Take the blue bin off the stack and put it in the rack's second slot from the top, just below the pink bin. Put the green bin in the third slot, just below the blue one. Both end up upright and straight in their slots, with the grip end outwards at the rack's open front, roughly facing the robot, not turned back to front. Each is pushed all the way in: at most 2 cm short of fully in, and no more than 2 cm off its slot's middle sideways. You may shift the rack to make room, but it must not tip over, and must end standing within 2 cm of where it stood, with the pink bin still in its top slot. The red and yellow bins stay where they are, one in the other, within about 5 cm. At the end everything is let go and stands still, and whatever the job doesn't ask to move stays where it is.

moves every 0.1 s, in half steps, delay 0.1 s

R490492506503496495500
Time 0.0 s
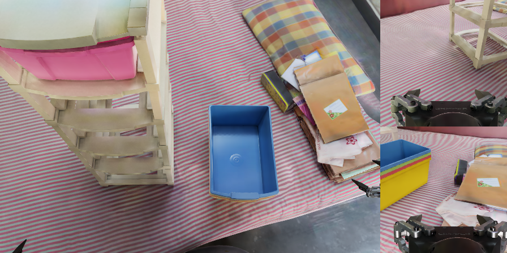C566 R646767334448556564577499564104e640724208 L366767279525558577595502468103e418725164

R481484512509490490500
R463470524517480480500
R451460531522476470500e518472500 Le489470487
R428444542530466462500e522468503 Le487464485
R411440542534458455500 L501506494
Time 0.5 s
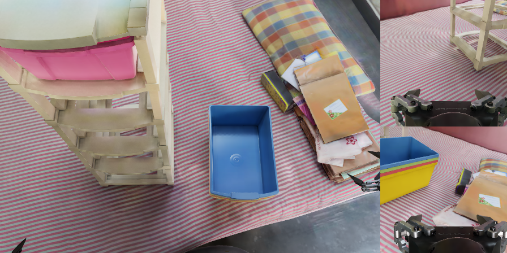C566 R639760339449556565565476572104e641722208 L366766280525557578595502468103e417723163

R403438544536456453500 L503504497
R397440541538454454500
R395446534538454454493 Le492480492
R394450527538454454493 Le490476491
R393458517538454454490 L502504499
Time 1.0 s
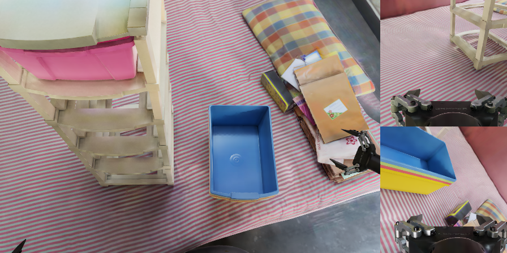C566 R616746350448557564515433573100e645719213 L366767279525558578595502468103e416719162

R392464510536454453493
R388470501536454453490
R386472496538452456493
R383476492537450458489 L512502509502498500500e500490492
R382478494535450457492 L522504518502496499500e507494489
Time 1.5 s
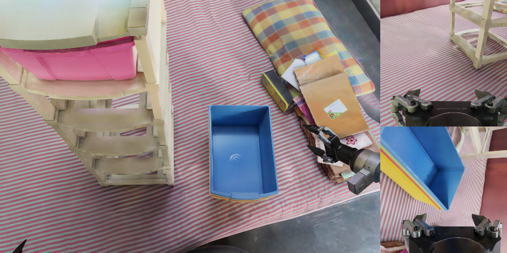C566 R590738352448558562457419540086e649716221 L366767280524558578595502469103e416718161

R381480491535450457489 L535510523502496499500
R379482489537448458493e531446559 L538508528504494499500
R380486487537448460490e535428566 L554508540507492498492
R381492483535448459493 L564508549509490498492
R385496482537448460492 L575510556511492497486
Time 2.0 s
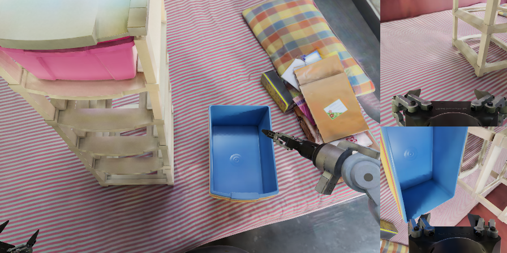C566 R561733351444559558422440486071e655704236 L375769287519554582597502476099e421721159

R389496483539450460495 L576508558511490497490
R393502476539450460494 L574510558509490498484
R396504470539450458500 L579508557511490499488
R398510454534456461500 L576508558511490497483
R396514439529460464500 L578508558511490497488
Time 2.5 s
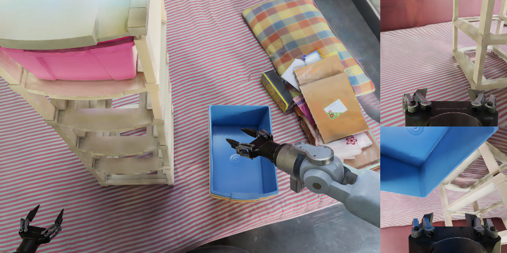C566 R533731348442559555424485436062e654671263 L392772301511547588599503487077e433731159

R392514428515474481500e418392622 L576506558511490499484
R386510427501488494500e401422626 L578508558509490496489
R382514436497496497500 L574508558509490496488
R376510451499500498500 L575506556511490497493
R391510467500508500500 L563506546509492496494
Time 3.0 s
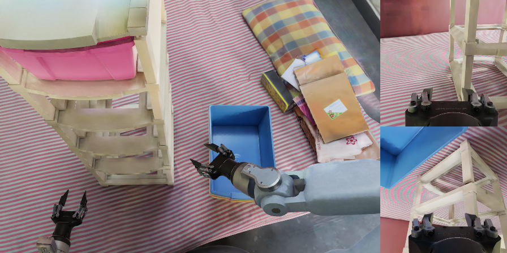C566 R502734332443562553432500427062e626644296 L411776316500538592600502499055e446743163

R406506479500514500500 L551504537507494498500
R435504486500512500500 L534500529506496499500
R454498493500506500500 L533500525505496497500
R482502498 L517502515
R492500500 L509500506e496500501
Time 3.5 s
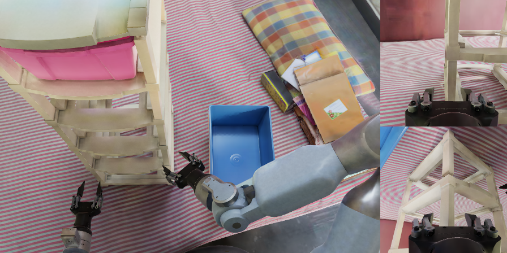C566 R488735329448562558426500433062e600640313 L420777323497534594600500503052e452748167

Le490496498
hold
hold
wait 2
R497504503 L501502504
R496506507 L500504508
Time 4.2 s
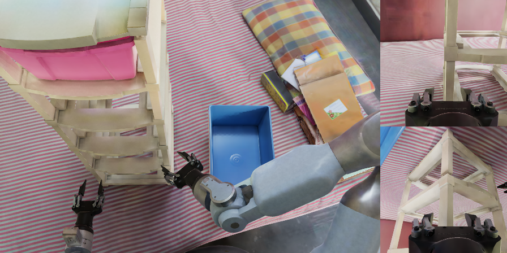C566 R487735329448562558426500433062e598641314 L420776323497534594600500503052e452748167

R492514515500502502500 L501508521
R489524520 L501512531e478510523
R488530522 L502514535e475512527
R488526522 L503514532
R491520518 L501514523
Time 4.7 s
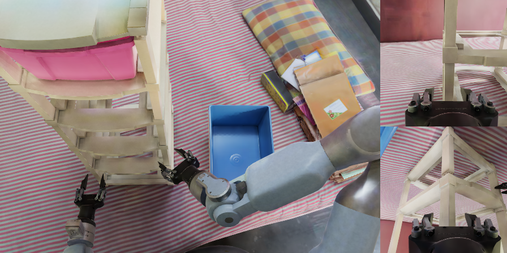C566 R484739334447562559425499434062e595644316 L421778330497534594600500503052e448750172

R492516515 L500510518
R493514511 L500510516
R496512509 L500508516
R496512509 L499508514500500502500
R496510507 L497506512
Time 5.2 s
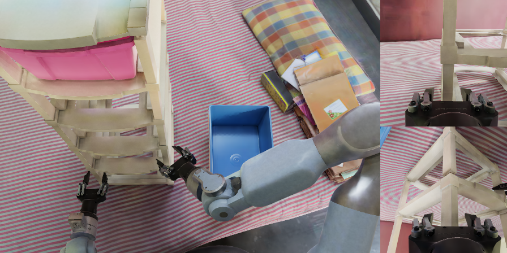C566 R483742337447562559425499434062e593646318 L421780334497534594600500503052e447752176

R496510507502502500500 L500506510
R496510507 L499506512
R499510504500500498494 L498506508500500500494e488500505
R501504502498500500494 L497504503500500500494e489498501
R502502500498500500488 L500504500500500500488
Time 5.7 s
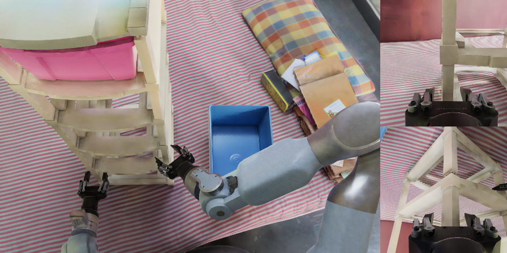C566 R481744338448561560425500434059e591647319 L421781336497534594600500503049e446753178

R502500500500500500488 L500504500500500500488
R502500500500500500488 L498504500500500500488
R500500500500500500488 L498504500498500500488
R502500500500500500488 L499502498498500500488
R502500500500500500488 L500500500500500500488
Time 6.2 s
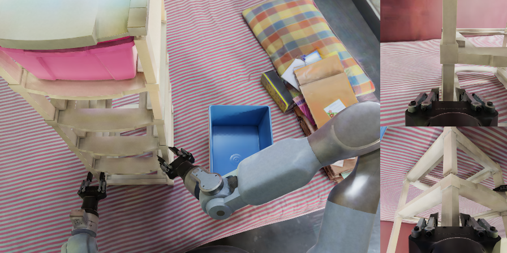C566 R481744338448561559425500434040e591647319 L421781336497534594600500503029e446753178

R502502500500500500488 L500500500500500500488
R502502500500500500488 L500500500500500500488
R502502500500500500494 L498500500500500500489
R502502500500500498494 L500500500500500500490
R502502500500500498494 L500500500500500500494
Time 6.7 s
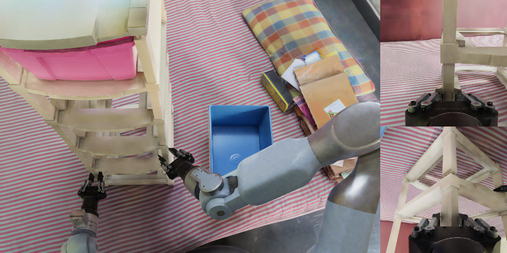C566 R481744338447561559425499434034e591647319 L421781336497534594600500503018e446753178

R504500501500500500504 L498500500500500500494
L498500500500500500494
L500500500500500500504
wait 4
R501500504 L498498500
R500498508500498498500 L498496500500496500500
R500496516500492498500 L498496500500492500500
